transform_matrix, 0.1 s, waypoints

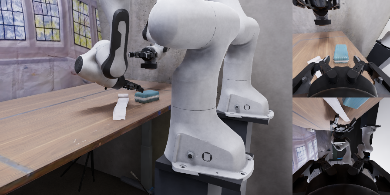R 481 -246 227, -14 99 1, -99 -14 0, 85. L 442 -160 75, -22 -88 -42, -97 24 1, 85. Camera -218 846 313, 50 -84 -23, -86 -51 0
right matrix: -0.002 -0.991 -0.137 0.481 0.005 -0.137 0.991 -0.246 -1.000 0.002 0.005 0.227; gripper: 0.085
left matrix: -0.097 -0.970 -0.223 0.442 -0.406 0.243 -0.881 -0.160 0.909 0.006 -0.417 0.075; gripper: 0.085

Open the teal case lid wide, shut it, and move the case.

right matrix: -0.003 -0.991 -0.137 0.481 0.005 -0.137 0.991 -0.246 -1.000 0.002 0.006 0.226
left matrix: -0.096 -0.970 -0.224 0.437 -0.411 0.243 -0.879 -0.187 0.907 0.008 -0.422 0.059
